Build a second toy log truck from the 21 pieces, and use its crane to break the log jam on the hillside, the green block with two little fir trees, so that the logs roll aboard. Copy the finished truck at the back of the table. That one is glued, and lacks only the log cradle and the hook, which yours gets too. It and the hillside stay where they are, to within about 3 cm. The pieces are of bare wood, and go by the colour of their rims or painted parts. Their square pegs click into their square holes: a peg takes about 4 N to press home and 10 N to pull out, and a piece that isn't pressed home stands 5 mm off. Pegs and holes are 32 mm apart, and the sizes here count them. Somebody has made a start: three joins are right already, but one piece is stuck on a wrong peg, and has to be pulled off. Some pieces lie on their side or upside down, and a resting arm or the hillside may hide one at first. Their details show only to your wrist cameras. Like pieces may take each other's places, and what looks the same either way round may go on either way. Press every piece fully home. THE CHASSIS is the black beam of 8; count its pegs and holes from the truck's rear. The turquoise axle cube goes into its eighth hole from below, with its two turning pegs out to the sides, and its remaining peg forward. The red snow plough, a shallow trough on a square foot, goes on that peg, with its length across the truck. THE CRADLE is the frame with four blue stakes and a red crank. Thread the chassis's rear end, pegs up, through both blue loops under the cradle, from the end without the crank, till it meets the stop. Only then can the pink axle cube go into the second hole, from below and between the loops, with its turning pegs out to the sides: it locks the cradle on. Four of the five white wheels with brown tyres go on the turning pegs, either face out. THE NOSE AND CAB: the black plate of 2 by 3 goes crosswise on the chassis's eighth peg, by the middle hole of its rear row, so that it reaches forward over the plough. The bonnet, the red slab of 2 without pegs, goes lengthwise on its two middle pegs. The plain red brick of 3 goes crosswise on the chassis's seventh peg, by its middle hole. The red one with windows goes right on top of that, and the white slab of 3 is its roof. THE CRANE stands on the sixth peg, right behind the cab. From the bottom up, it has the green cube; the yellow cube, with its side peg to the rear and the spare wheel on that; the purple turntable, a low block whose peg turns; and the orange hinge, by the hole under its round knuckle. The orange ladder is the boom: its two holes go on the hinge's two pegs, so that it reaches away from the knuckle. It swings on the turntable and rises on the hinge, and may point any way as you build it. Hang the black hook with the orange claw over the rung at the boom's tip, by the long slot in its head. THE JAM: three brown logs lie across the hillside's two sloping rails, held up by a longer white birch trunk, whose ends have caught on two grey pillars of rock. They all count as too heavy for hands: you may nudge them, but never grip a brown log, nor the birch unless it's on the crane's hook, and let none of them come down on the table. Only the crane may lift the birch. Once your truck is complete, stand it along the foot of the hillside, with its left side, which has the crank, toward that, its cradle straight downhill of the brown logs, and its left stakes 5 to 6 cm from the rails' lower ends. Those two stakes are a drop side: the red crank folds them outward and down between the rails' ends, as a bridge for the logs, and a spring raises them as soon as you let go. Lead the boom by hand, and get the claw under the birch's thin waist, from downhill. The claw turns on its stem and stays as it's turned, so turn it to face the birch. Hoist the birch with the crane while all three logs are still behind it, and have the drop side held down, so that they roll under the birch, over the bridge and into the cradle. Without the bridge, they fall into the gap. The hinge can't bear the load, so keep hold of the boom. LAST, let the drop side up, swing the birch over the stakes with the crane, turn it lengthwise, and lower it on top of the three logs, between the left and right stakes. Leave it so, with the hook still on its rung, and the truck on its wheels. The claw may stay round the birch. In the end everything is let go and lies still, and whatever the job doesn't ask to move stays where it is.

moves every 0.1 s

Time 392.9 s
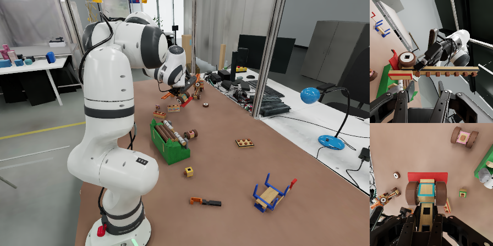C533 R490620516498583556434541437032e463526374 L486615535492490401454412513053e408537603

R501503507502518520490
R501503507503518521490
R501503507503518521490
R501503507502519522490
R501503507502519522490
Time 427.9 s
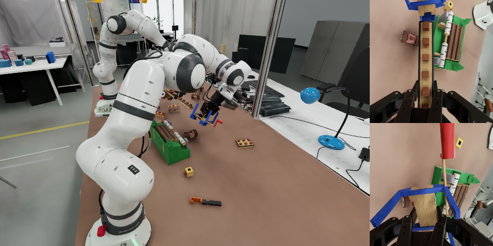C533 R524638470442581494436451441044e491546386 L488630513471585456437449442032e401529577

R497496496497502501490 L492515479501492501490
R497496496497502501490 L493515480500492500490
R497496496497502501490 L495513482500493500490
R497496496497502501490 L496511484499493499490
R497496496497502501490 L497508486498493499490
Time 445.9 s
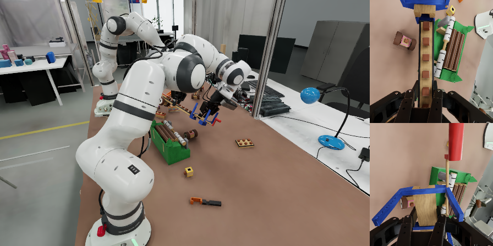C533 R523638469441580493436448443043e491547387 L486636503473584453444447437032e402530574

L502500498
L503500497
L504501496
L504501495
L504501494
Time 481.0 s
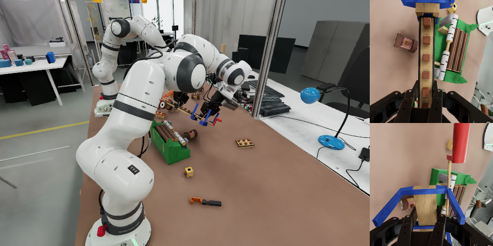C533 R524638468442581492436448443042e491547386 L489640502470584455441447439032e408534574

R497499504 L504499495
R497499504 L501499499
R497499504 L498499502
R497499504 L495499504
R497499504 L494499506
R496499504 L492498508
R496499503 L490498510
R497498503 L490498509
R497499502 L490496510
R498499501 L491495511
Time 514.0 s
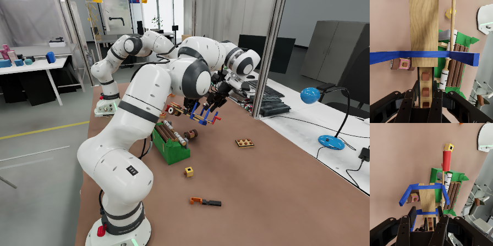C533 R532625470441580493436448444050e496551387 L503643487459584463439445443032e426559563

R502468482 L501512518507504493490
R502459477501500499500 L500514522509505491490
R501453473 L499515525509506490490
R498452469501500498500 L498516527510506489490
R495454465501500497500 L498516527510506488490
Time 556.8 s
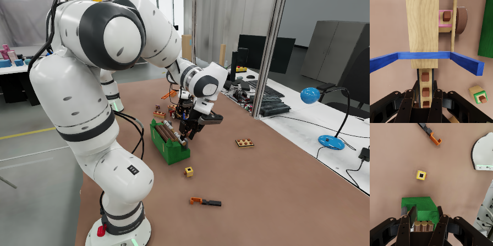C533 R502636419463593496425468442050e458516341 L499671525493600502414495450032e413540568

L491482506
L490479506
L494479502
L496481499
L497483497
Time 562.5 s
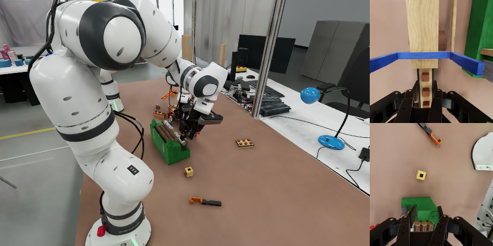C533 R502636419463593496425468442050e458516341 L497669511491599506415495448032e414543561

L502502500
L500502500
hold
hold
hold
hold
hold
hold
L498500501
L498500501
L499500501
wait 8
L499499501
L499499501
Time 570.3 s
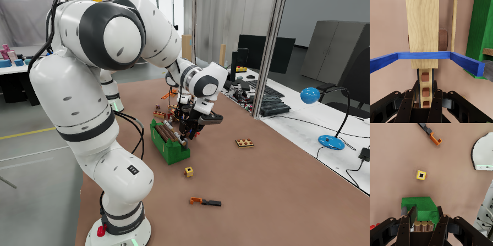C533 R502636419463593496425468442050e458516341 L497670511491599506415495448032e414543561

L499502500
L499502500
L499502500
L499503500
L499504500
L499504501
L498504501
L498503501
L498503501
L498503501
L498503501
L498503501
L498503501
L498503501
L499502500
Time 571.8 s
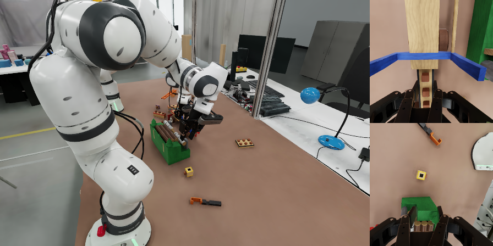C533 R502636419463593496425468442050e458516341 L497671511491599506415495448032e415544561

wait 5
L499499500
L499499501
L498499503
L497499504
L496499506
L495499507
L495499508
L494499508
L494499508
L494499508
L494499508
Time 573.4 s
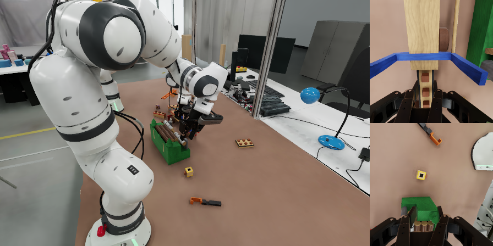C533 R502636419463593496425468442050e458516341 L496672512490599505415495448032e415544562

L494499508
L495499507
L496498505
L498498502
L499498500
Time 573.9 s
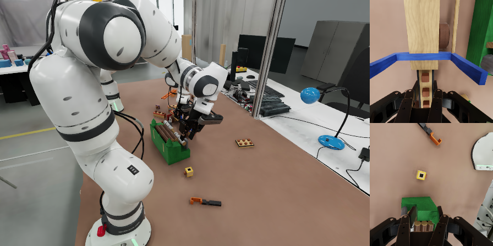C533 R502636419463593496425468442050e458516341 L495672514490599506415495448032e414543563

hold
L500498499
L500498499
L500498499
L500498499
L500498499
L500498499
L500498499
L500498499
L500497499
L500495499
L501493499
L501491499
L501489500
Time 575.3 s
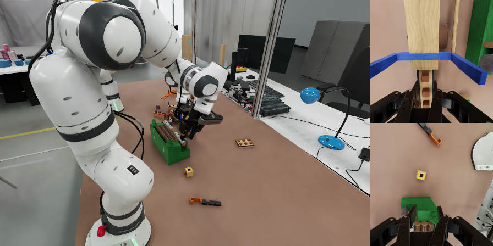C533 R502636419463593496425468442050e458516341 L495671514491599505414495449032e413542563

L500488500
L503486506501499502490
L506485512502499502490
L505488513503499503490
L508488515503499503490
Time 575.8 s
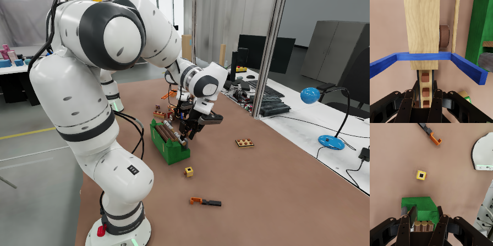C533 R502636419463593496425468442050e458516341 L496667515492599506415496448032e412541563

L509489515503500503490
L510489515504500503490
L510490514504500503490
L510491513504500503490
L510492512503500502490
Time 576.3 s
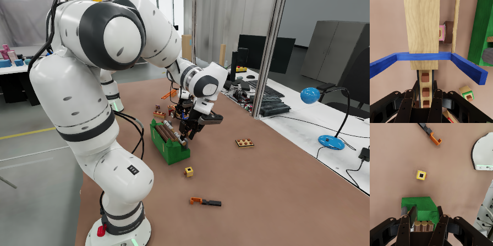C533 R502636419463593496425468442050e458516341 L498665518490599508415496448032e412541564

L510492512503500502490
L508494511503499502490
L508494510503499502490
L507494509503500502490
L506495508503500502490
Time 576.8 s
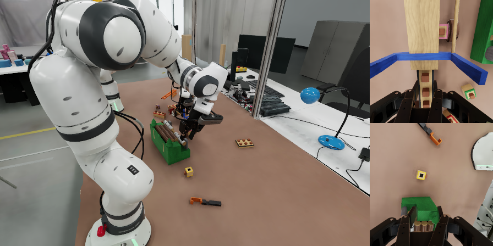C533 R502636419463593496425468442050e458516341 L500664520490599509415496448032e413541564

L506496507503500502490
L505497506503500502490
L505497506502500502490
L505497506502499502490
L505497505502499502490
L505497505502499502490
L504497505502499502490
L504497505502499502490
L504497505502499502490
L504498505502499502490
L504498505502499502490
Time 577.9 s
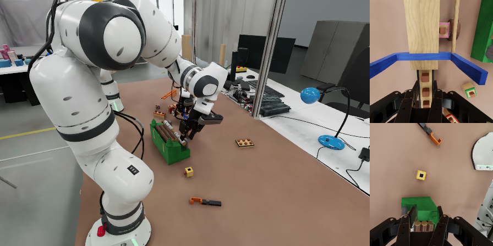C533 R502636419463593496425468442050e458516341 L500663521490599509415496448032e413541565

L505498504
L504499503
L504500502
L504500502
L504500502
L504500502
L504500502
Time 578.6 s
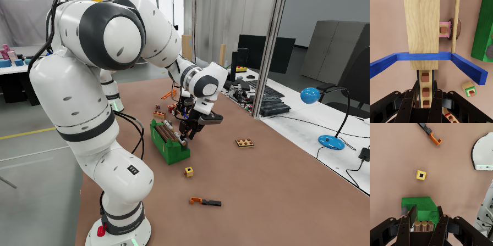C533 R502636419463593496425468442050e458516341 L500662522489599510415496448032e413541565

L504501502
L503502501
L502503500
L501503500
L501502500
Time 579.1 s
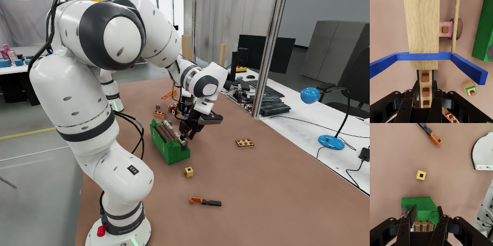C533 R502636419463593496425468442050e458516341 L501662522489599510415496447032e413541564

L501502500
hold
hold
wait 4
L496502494
L491505488499500500490
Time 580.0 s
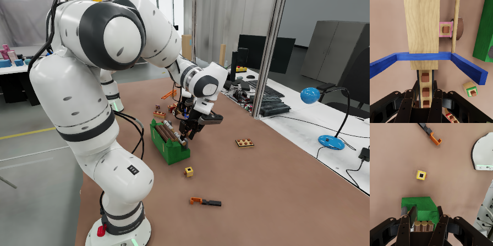C533 R502636419463593496425468442050e458516341 L501663522489599511415496448032e414542564

L487508482
L484510478498500499490
L484510479
L485510481497499498490
L488509484497499498490
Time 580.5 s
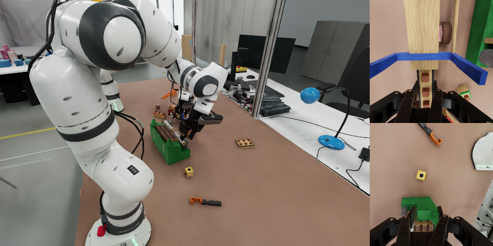C533 R502636419463593496425468442050e458516341 L497666516488599511414495449032e414542562

L490507487497498498490
L492506489497498498490
L493505490497498498490
L494506491497498498490
L495508492497498498490
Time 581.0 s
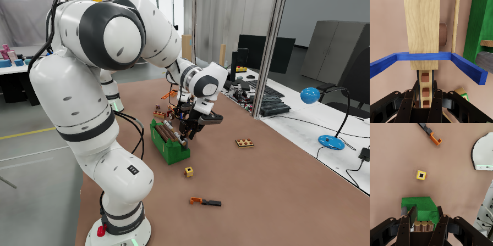C533 R502636419463593496425468442050e458516341 L495667514488599510414495449032e413542562

L495509493497498498490
L496509494497498498490
L496508494497498498490
L496507494497498498490
L496505495497498498490
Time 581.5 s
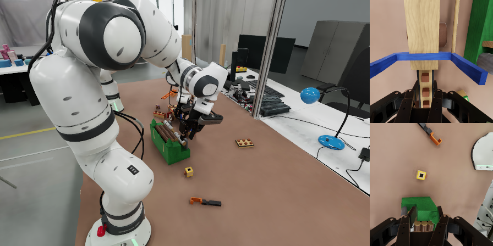C533 R502636419463593496425468442050e458516341 L495669514488599510414495449032e414543561

L497504495498498498490
L497503495498498498490
L497503495498498498490
L497502495498499498490
L497502495498499498490
L496502496
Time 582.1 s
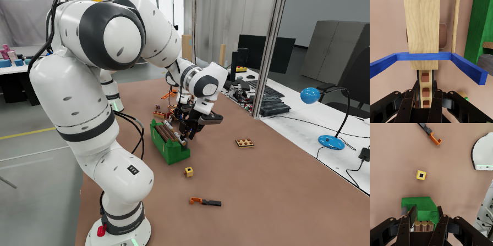C533 R502636419463593496425468442050e458516341 L495670513489599509414495449032e414543561

L497501497
L497501497
L497500497
L497500497
L497500497
L497500497
L497500497
L497500498
L497499499
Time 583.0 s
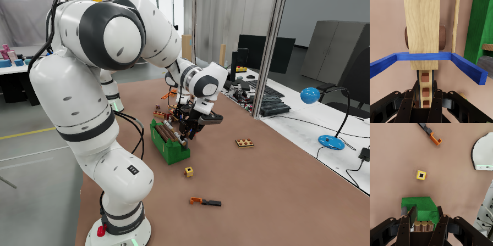C533 R502636419463593496425468442050e458516341 L494671512489599508415495448032e414543561

L498498500
L498497501
L499496501
L499496501
L498497501
L498498502
L498498502
L499498502
L499498502
L499497502
L499497502
L499497502
L499497502
L499497502
L499497502
L499497502
L500498501
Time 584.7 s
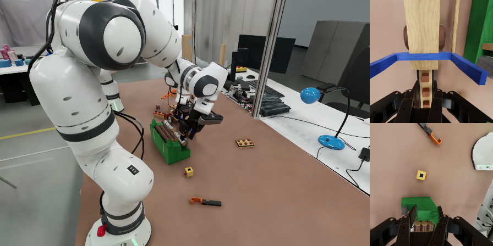C533 R502636419463593496425468442050e458516341 L494671512490599508415495448032e414543562

L500499501
hold
hold
hold
hold
hold
hold
hold
hold
L500501499
L500502499
L500502499
L500502499
L501502499
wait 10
L501501500
L501502500
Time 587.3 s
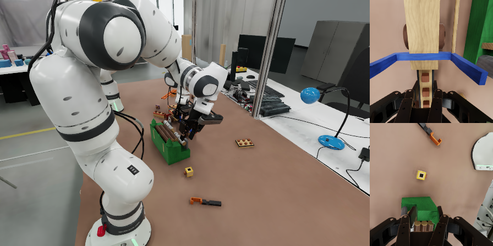C533 R502636419463593496425468442050e458516341 L494671513490599508415495448032e414543562

hold
hold
hold
hold
L501501500
L501502500
L501502500
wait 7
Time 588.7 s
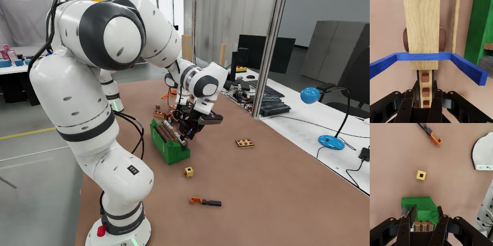C533 R502636419463593496425468442050e458516341 L494672512490599508415495448032e414543562

hold
L501498500
L500498500
L500499500
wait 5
L500499501
L499499502
L499499502
L499499502
L499499502
L499499502
L499499502
L499499502
L499499502
L499499502
L499499502
L499499502
L499499502
L499499502
L498499501
L498499501
L498499501
L498499502
L497499503
L498499503
L498499502
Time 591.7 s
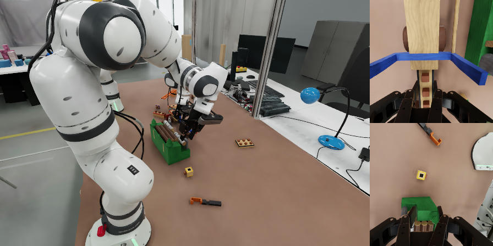C533 R502636419463593496425468442050e458516341 L493672514489599508415495448032e414543562

hold
hold
hold
hold
L500499500501500500490
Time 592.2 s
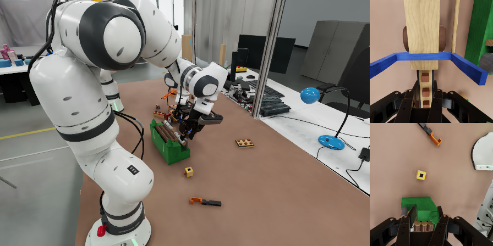C533 R502636419463593496425468442050e458516341 L493672514490599508415495448032e414543562

L499500501
hold
L498501501502500501490
L498503501502500502490
L497505501503499503490
L496507501504499504490
L496510501505499505490
L496511500506499505490
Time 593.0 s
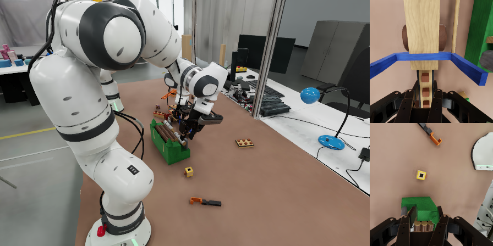C533 R502636419463593496425468442050e458516341 L492672515489599509415495448032e414543562

L496513499506499505490
L497514498505499505490
L498514497504499504490
L498513497504499504490
L498513497504499504490
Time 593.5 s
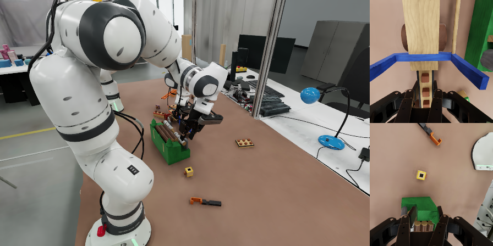C533 R502636419463593496425468442050e458516341 L492673515488599512415496448032e414543561

L498513497503499504490
L498512497503499504490
L498512497503499504490
L498512497503499504490
L498512497503499504490
L498512497503499504490
L498512497503499504490
L499512496502499503490
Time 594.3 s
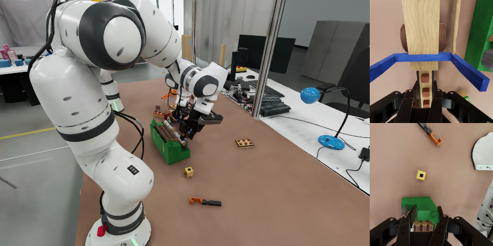C533 R502636419463593496425468442050e458516341 L492673515486598514415495448032e415544561

L499511496
L500510497
L498510499
L498510500
L498510500
L498510500
L498510500
L498510500
L498510500
L498510500
L498510500
L498507500
L499504500
L499502500
L499500500500500500490
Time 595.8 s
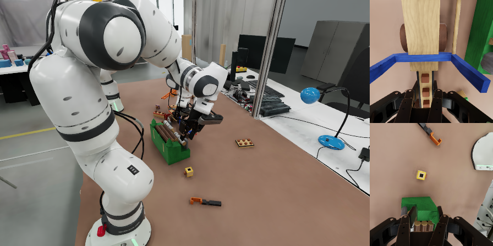C533 R502636419463593496425468442050e458516341 L492673514485598515415495448032e416545560

L500498499
L500495498
L503493494
L505491489500501500490
L509491483499502500490
L512491480
L513491481499502499490
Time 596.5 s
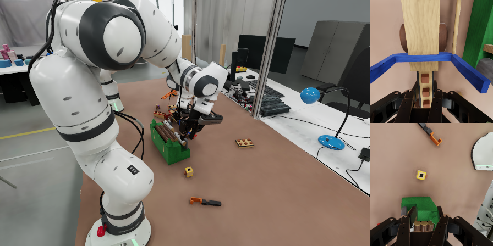C533 R502636419463593496425468442050e458516341 L493673511484598516414495448032e416547558

L513491483
L513491486499502499490
L512491488
L512492489
L510492492
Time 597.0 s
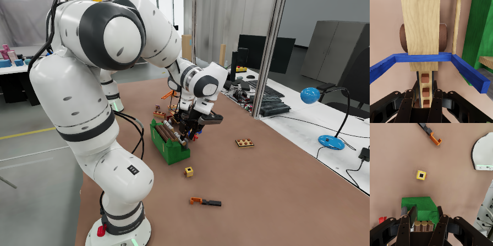C533 R502636419463593496425468442050e458516341 L495673506485598516414495450032e418550555

L510493492499502499490
L510494492
L509493493
L508493495
L506493497
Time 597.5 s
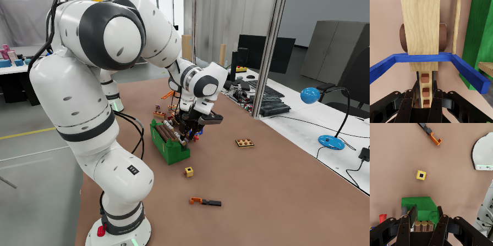C533 R502636419463593496425468442050e458516341 L496673504485598516413495451032e419552554

L505493498
L505493499
L505493499
L505493499
L505493499
L504494499
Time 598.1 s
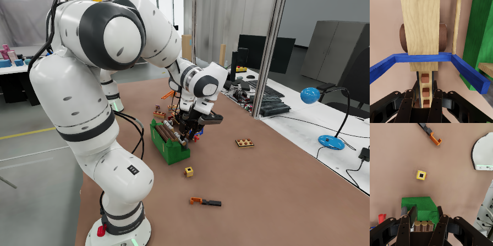C533 R502636419463593496425468442050e458516341 L497673504486598516413495451032e419553554

L503494499
L501496500
L500497500
L500497500
L500497500
L500498500
L500498500
L499498500
L499498500
L499498500
L500498500
L500498500
L500499500
L500501500
L500502500
L500503500500501501490
L500503500
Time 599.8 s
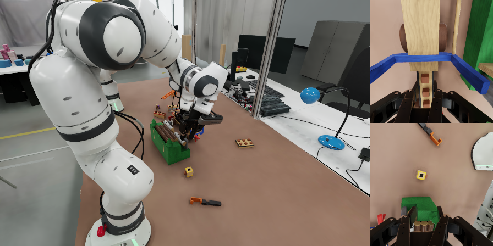C533 R502636419463593496425468442050e458516341 L498672504486598516413495451032e419553554

L500503499
hold
hold
hold
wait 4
R499493503502496500500 L500500500500500500532
